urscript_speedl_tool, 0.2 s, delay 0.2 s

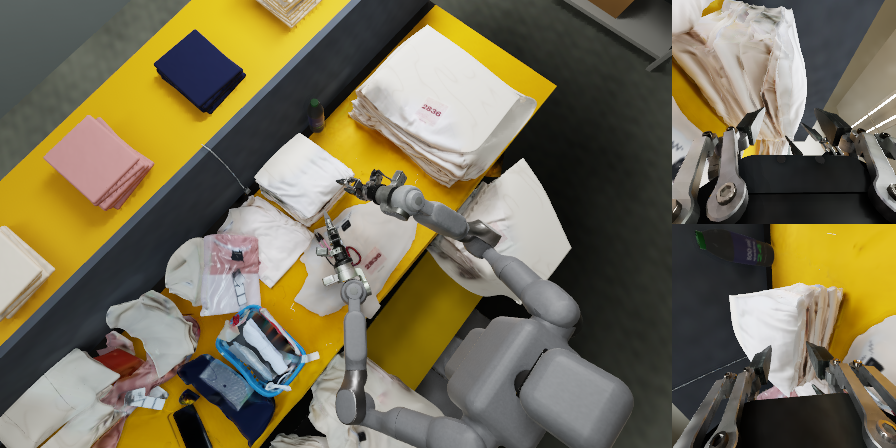R 21 1258 404, -67 65 37, 56 76 -32, 52. L -38 1282 298, -35 0 94, 0 -100 0, 71. Camera 1428, 0 98 20, 100 0 0

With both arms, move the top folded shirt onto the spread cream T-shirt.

speedl(in_tool([0.001, -0.011, 0.005, 0.01, 0.00, 0.01]), a=5) # right
rq_move(145) # right
speedl(in_tool([0.000, 0.000, 0.000, 0.00, 0.00, 0.00]), a=5) # left
rq_move(46) # left
